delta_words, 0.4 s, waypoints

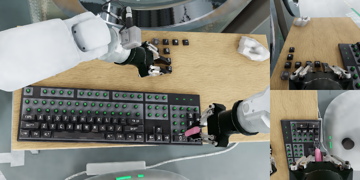R 280 749 144, -28 96 0, 2 0 -100, 14. L 260 845 342, 79 62 5, 7 0 -100, 23. Camera 1235, 19 94 30, 98 -19 0

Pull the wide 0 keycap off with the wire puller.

R right 4 down 2 near 1 tipaway 0 close 14 L left 2 up 5 tipaway 0 close 1
